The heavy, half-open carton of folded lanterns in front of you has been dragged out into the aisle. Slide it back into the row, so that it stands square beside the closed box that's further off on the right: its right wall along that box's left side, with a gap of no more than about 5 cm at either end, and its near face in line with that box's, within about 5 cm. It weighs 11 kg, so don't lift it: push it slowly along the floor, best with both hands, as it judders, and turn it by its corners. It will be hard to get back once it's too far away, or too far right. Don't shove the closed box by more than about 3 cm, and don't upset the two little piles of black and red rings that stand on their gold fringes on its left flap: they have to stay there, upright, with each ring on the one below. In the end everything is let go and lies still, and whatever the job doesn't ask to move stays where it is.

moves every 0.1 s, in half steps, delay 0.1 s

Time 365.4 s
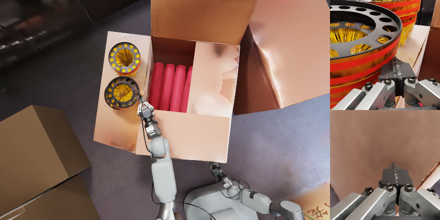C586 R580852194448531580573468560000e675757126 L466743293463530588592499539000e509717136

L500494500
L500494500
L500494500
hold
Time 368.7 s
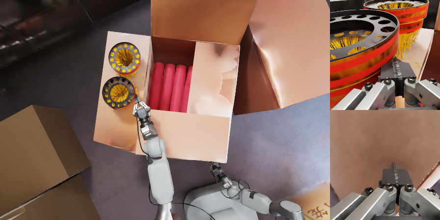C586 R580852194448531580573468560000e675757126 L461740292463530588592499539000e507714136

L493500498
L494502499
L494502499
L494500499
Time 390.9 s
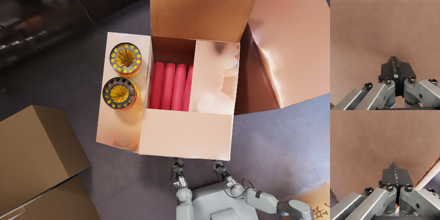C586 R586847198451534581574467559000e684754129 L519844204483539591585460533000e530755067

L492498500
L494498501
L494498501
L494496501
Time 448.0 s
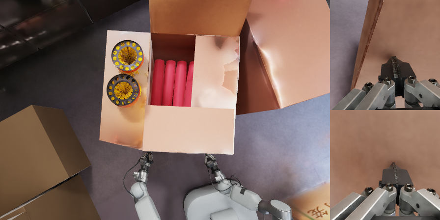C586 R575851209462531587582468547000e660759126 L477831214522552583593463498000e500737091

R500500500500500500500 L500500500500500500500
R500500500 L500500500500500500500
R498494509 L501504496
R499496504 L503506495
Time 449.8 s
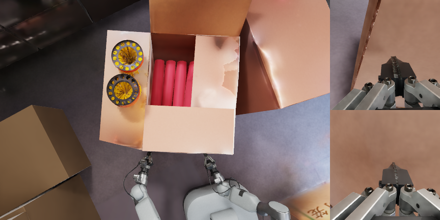C586 R574852206463530588583468546000e658759124 L476835209522552583593463499000e501738090

R499502494
R499502494
R499502496
hold
hold
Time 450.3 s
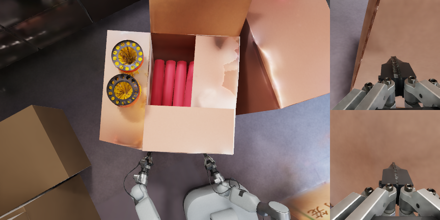C586 R574852205463531588583468546000e658759124 L476835209522552583593462499000e501738090

hold
R514508509 L499490513
R531514519 L500480525
R524504525 L501474529502500501500
R506488527 L499476523504500501500
R487478524 L497482515
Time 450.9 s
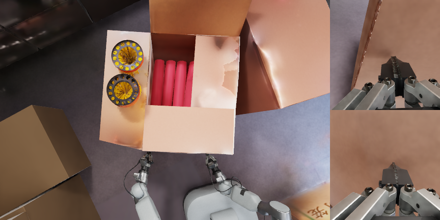C586 R577853208462531587582467547000e659759125 L477832213522551583593463498000e501738091

R485476522 L494480516
R493480520 L491462531508498500500
R494482518503500503500 L488444544515498501500
R491478521505500505500 L485424559519498502500
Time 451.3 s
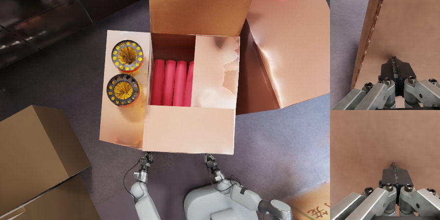C586 R574851209462531587582468547000e660759126 L477831214522551583593463498000e501738091

R484472528505502505500 L483404574523498501500
R484472528505502505500 L479394585525498500500
R484474528505502505500 L475384594527498500500
R484474528505502505500 L477386592527496500500
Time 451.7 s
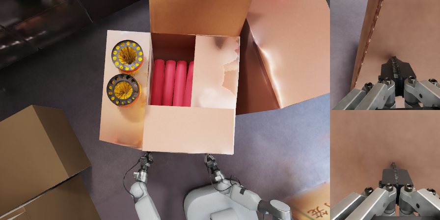C586 R574851210462530587582468547000e659759126 L476830214522551583593463498000e501737092

R500500500500500500500 L500500500500500500500
L500500500500500500500
R499498502 L498488511
R503498503 L498490509
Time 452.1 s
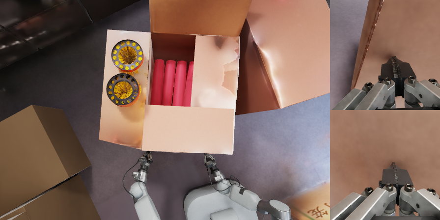C586 R573850209462530587582468547000e658759126 L476830214522551583593463498000e501737092

R503498503 L498490509
R501502498 L499496502
R500506492 L497500497
R499506488 L497504495
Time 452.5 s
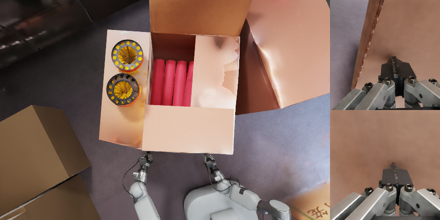C586 R573851209462530588583468547000e658759126 L476829214523550584593463497000e501737092

R497506488 L496508491
R500506490 L498510490
R497506488 L498510490
R497506488 L500510490
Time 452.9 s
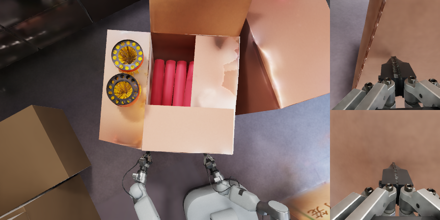C586 R573852207462530588583468547000e657759125 L475831212522550584593463497000e501738092

R498502492 L498506492
L499504496
hold
hold
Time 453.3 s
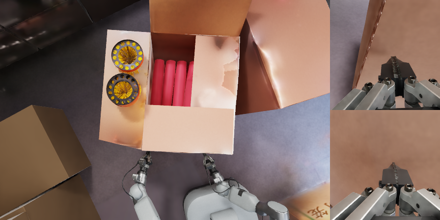C586 R572852206462530588583469547000e657759124 L475832211522550584593463497000e501738092

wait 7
R518504506 L505502505
R538506514 L511504510
R527500518 L508496515498494500500
R498488519498502499500 L501488514498488500500
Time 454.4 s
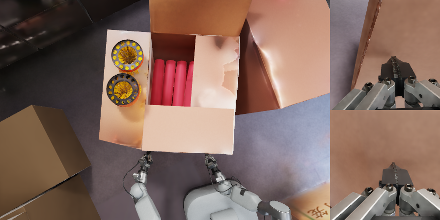C586 R578853208462530588582467547000e659759125 L475832213520551584593463500000e502738092

R477476518 L503480514500492500500
R480472521 L503482512
R488480519502502501500 L498462527508500500500
R490482517503502505500 L494442545515500501500
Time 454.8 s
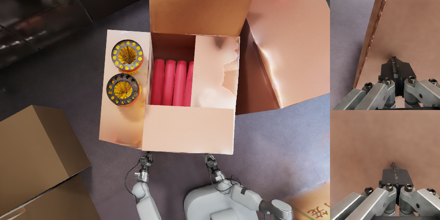C586 R575850209463531587582468547000e661759126 L475831214517552584593463504000e501738088

R485476522506502507500 L492422560520500499500
R478468530506500507500 L489400575525498500500
R478468530505502505500 L485390584525498500500
R478470530505502505500 L483380594527500500500
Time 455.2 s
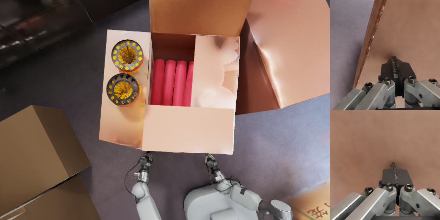C586 R574850210463531588583468546000e660759126 L475831214517551584593463504000e501738089

R500500500500500500500 L500500500500500500500
L500500500500500500500
R505494495 L503494503
R505494495 L502496501
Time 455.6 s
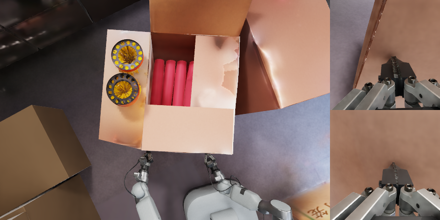C586 R574849209463530588583468546000e660759126 L475830214518551584593463503000e501738089

R501498498e502500500 L503498503
L503498503
L503498503
L503498503
R497502495 L501504496
R496504491 L500508490
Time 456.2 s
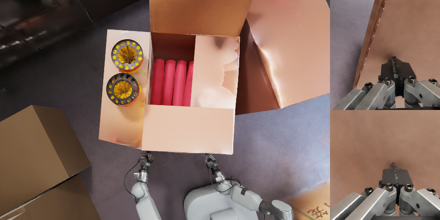C586 R575849209463530588583468546000e661759126 L475830214518550585593463502000e501738089

R495506487 L499512488
R497506486 L496514484
R499506486 L498514482
R497506486 L498516482
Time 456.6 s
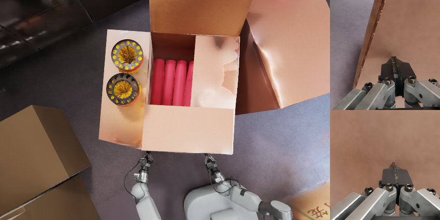C586 R574850207463530588583468546000e660759125 L475831213518550585593463502000e502739089

R497506486 L496516482
R496504491 L497512486
R499504494 L498508492
L499506494
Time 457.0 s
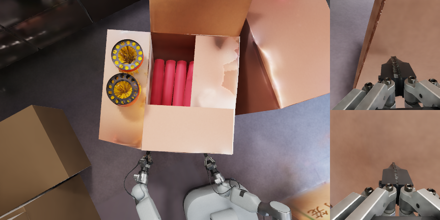C586 R574851205463530588583468546000e659759124 L474833211518550585593463502000e502739089

L499504494
L499502496
L499502496
L499504496
L497502497
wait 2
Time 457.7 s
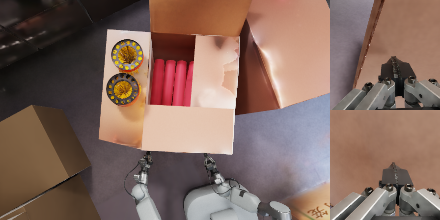C586 R574851205463530588583468546000e659759124 L474833211518550585593463502000e502739089

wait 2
L501502498
L501500496
R507496496500498500500 L529506491502494500500
R517494492498496499500 L554512487504486501500
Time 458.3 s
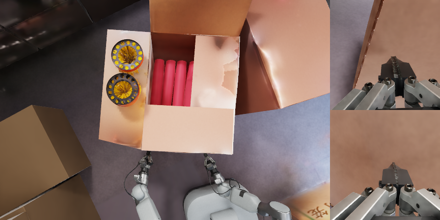C586 R574851204462530588583468547000e661759124 L474834210515550585593464505000e503740086

R519498493 L563512487506490499500
R516496496498494499500 L565510495505490497500
R516494496498492499500 L562510502506486499500
R521496501 L562508502506492499500
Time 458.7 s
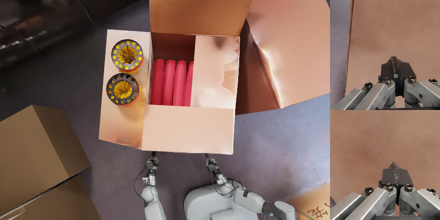C586 R578850203459532585580467550000e668758125 L486837208506548588592464513000e507744077

R516494498498496500500 L562510500506490499500
R516492496496494501500 L560510500506484501500
R521496501498496499500 L564510499505490497500
R518496500498494499500 L562510500505490497500
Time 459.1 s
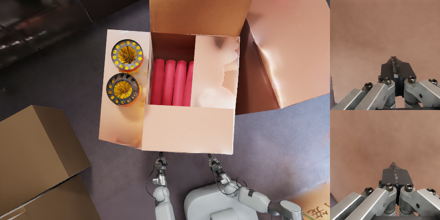C586 R582849203457534584578468553000e675757126 L499840207500545589591462519000e514748072

R516494496498492499500 L557512499506486501500
R521496503 L562512500505490497500
R515494503498496499500 L559512498503490497500e528514497
R516492498496494499500 L557512499504484501500e535518500
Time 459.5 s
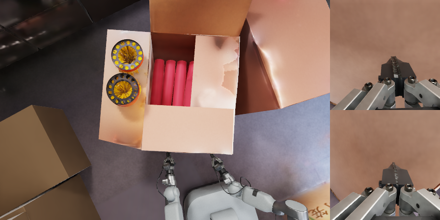C586 R584849202454536581575468557000e681756127 L506842207490542590589462527000e521752070

R519492504 L564512499504490499500
R516492508500494500500 L566514503505492497500
R515492511498492500500 L556512509506486501500
R522494515 L555516507504488499500
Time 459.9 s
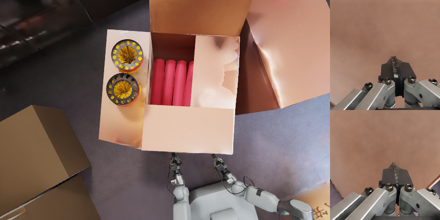C586 R588848203450537578573468561000e686754129 L519845207482539591586461534000e528755072

R509494520 L530506515
R499496523 L499500523
R505494528 L498490525
R508492525 L505486521
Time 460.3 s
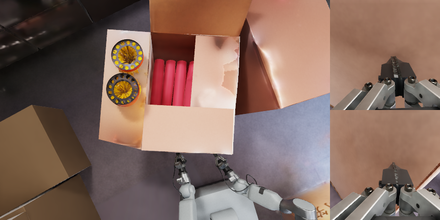C586 R589848205450537578572469562000e688753130 L523846210480538590585460535000e533757074

R511492522 L509484519
R514492523 L509482520
R517484537504504499500 L512474524504502499500
R523476552506508499500 L516462533510504498500
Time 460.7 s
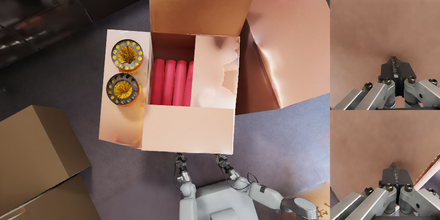C586 R591847208450537578572468562000e688752132 L523844211480539590585461536000e533757075

R530470567508512500500 L521450544514504497500
R538462583511514502500 L528438555516506498500
R539460587513514501500 L528434557516506498500
R542458591513516501500 L528432559516506498500
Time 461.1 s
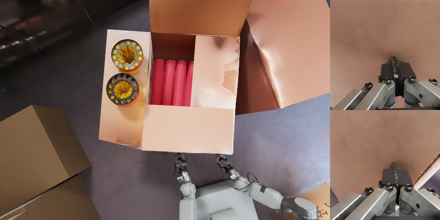C586 R591847209450538578572468562000e689752132 L523844211480539590584460536000e532757075

R545458592513516501500 L531432560516506498500
R547458594513514501500 L535432560516504498500
R549458595513514501500 L537432561516504498500
R552458597513514501500 L539432561518506498500
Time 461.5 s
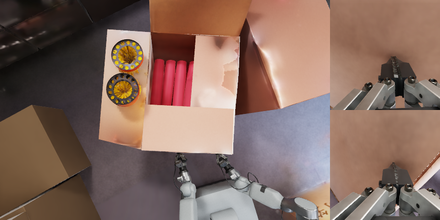C586 R591847209449537578572468562000e689752132 L523844211479539590584461537000e532757075

R554456598512514499500 L540432563518506498500
R500500500500500500500 L500500500500500500500
L500500500500500500500
R497496505 L495492503
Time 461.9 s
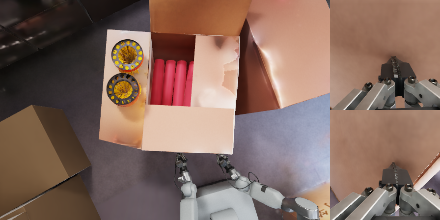C586 R591847209449537578571468562000e689752132 L524844211479539590584460537000e533757075

R497496505 L493492504
R497496505 L493494504
R497496505 L495494503
R497496505 L497496505
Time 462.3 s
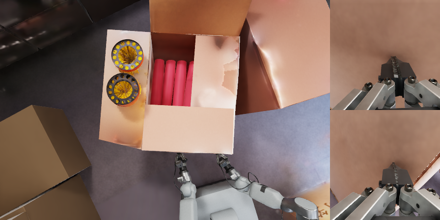C586 R591847209449537578572468562000e689752132 L524844212480538590584460536000e532757075

R497496505 L497496505
R497500497 L495502497
R496502493 L494506491
R495504489 L497512488
R499508488 L499514486
R499508488 L499514486
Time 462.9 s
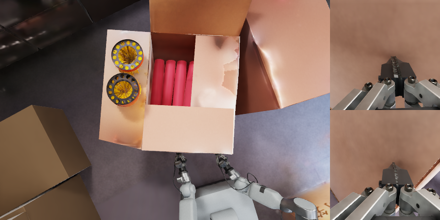C586 R590847207449536578572468561000e688752131 L522845210480538590584460536000e532757074

R499506488 L499512488
R501506487 L501512487
R500504492 L502510491
R501504496 L502508493
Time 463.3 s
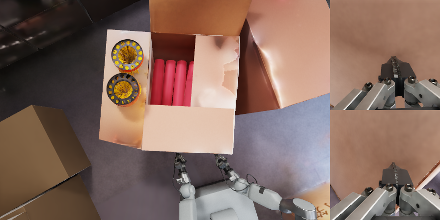C586 R590848205449537578572468562000e687753130 L522846208480538590584460536000e533757074

L501504498
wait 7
R501496506 L504496507
R503494514 L506492517
R505492519498498499500 L509484522
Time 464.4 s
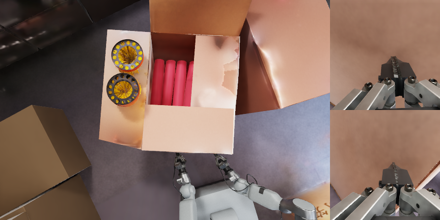C586 R590848206449537578572468562000e688753131 L522847209479538590584460537000e533757074

R508490523 L512480524500504500500
R508488523 L511480520
R505490519 L504480518
R513484536504506501500 L509474522504502501500
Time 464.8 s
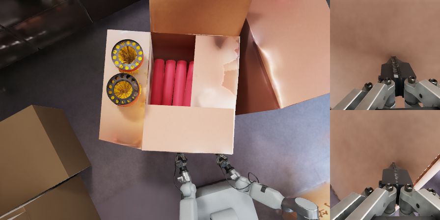C586 R591847208449538577571468563000e689752132 L524844211480539590584460536000e533757075

R523476552506510501500 L514462534510504500500
R530470567508512500500 L519450545514504499500
R539462585511514502500 L525438554516506500500
R540460589511514502500 L526434556516506500500
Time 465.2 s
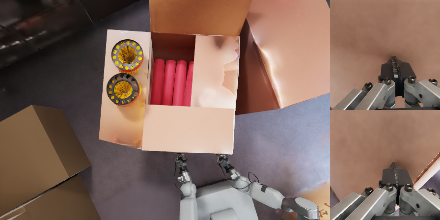C586 R592847209449538577571468563000e689751132 L524844212480539590584460536000e533757075

R543458593513516501500 L527432559516506498500
R545458594513516501500 L528432559516506498500
R547458596513514501500 L533432560516506500500
R550458599513514501500 L535432560516504500500
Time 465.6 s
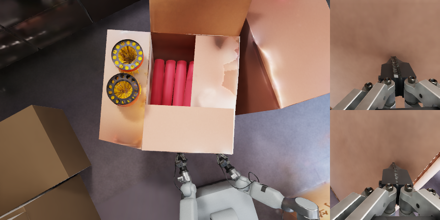C586 R592847209448538577571468563000e689751132 L524844212480539590584460536000e533757075

R553458601512514499500 L537432561516504498500
R555458602512516499500 L539432561516506498500
R556456604512516499500 L542432562516506498500
R556456604512516499500 L542432562516506498500
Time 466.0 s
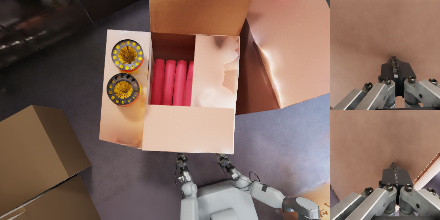C586 R592847209447538576570468564000e690751133 L525844212478539589583460538000e534757075

R556456604513516501500 L542432562516506498500
R556456604513516501500 L540432563516506500500
R500500500500500500500 L500500500500500500500
L500500500500500500500
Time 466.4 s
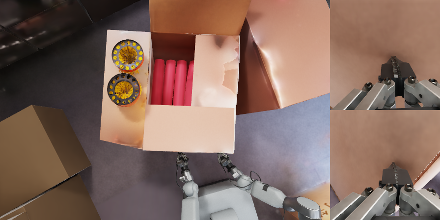C586 R593847210447538576569468565000e691751133 L526844212477539589583460538000e534757075

R497496505 L495492503
R497496505 L495494503
R499496504 L495494503
R499496504 L495494503
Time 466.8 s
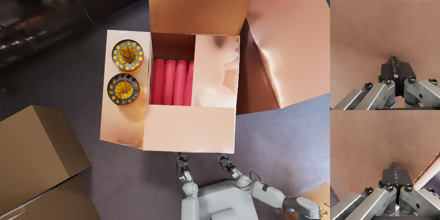C586 R593847210448538576570468564000e690751133 L526844212478539590583460538000e534757075

R499496506 L495494503
R498500499 L495500497
R496502493 L494506491
R495504489 L493510487
R497506488 L494514485
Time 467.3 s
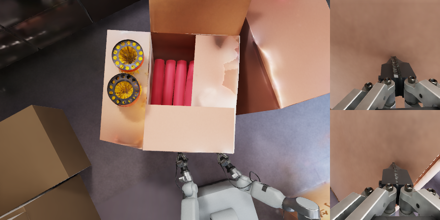C586 R593847209448537577570468563000e690751133 L525844211478538590583459537000e534757075

R497506488 L497514486
R497506488 L497512488
R497506486 L499512488
R498506490 L502510491
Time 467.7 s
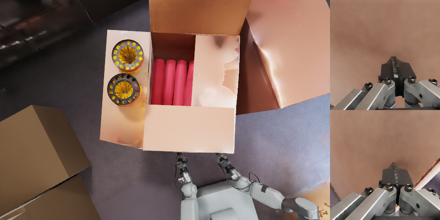C586 R592848207448537577570468563000e689752132 L524846209478538590583460537000e534757075

R499504494 L501506496
L501504498
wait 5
R497496505 L500494508
R495492512 L498488517
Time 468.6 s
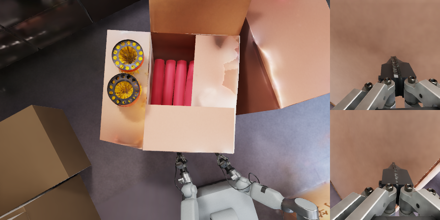C586 R592848207448537577570468564000e689752132 L524847208478538590583460538000e534757075

R498490517 L501482522500504500500
R505488521500504502500 L503480522500506502500
R511490522 L504480518
R509492520 L509482519
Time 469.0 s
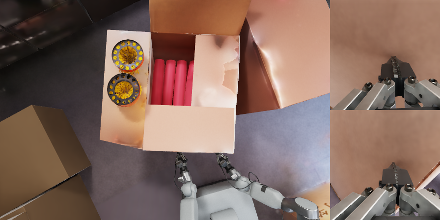C586 R592847209448537577571468563000e689751132 L525844212479539590584460536000e533757075

R517484537502504500500 L510474524504502501500
R523476554506508501500 L514464532508504500500
R530470567508512500500 L518452543512506499500
R539462585511514502500 L523440554516506498500
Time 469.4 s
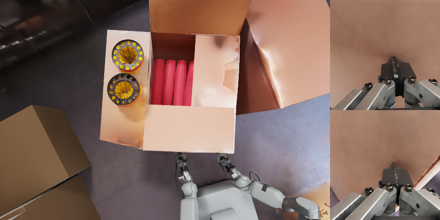C586 R593847210448538577571468563000e690751133 L525844212479539590584460537000e533757075

R542460589513514501500 L526436556516506498500
R543458593513516501500 L526434558516506498500
R545458594512516499500 L528434557516506498500
R547458596512516499500 L530434559514504499500
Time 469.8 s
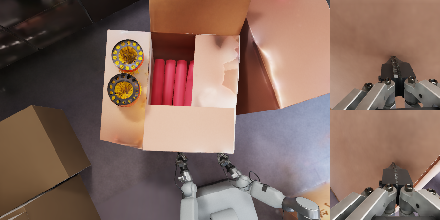C586 R593847210448537577571468563000e690751133 L525844212479539590584460536000e533757075

R550458597511514502500 L533434560514504499500
R553458601511514502500 L537434559516506498500
R555456602512516499500 L539434561516506500500
R558456603512516499500 L542434562516506500500
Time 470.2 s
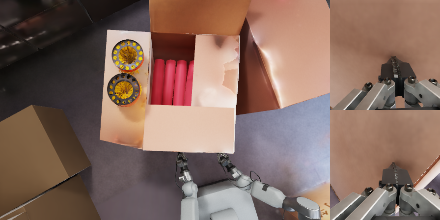C586 R593847210447538576570469564000e691751133 L525844212478539589583460538000e534757075

R557456602513516501500 L539434561516506498500
R500500500500500500500 L500500500500500500500
L500500500500500500500
R497496505 L495494503
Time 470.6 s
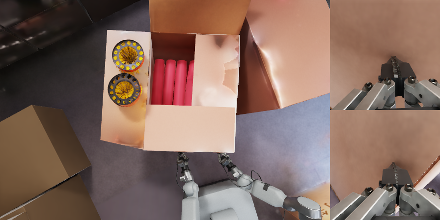C586 R594847211447538576570469565000e691750133 L526844212478539590583460538000e534757076

R497496505 L495494503
R499496504 L495494503
R499496504 L495494503
R499496504 L495494503
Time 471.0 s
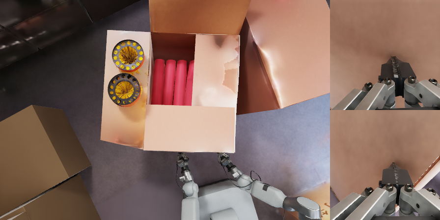C586 R594847211447538576570468564000e691750133 L526844212478538590583459537000e534757076

R499496504 L495494503
R499496504 L495496503
R498500499 L495502497
R496502493 L494506491
R495504489 L495512487
R499508486 L498518484
R501510485 L504522481
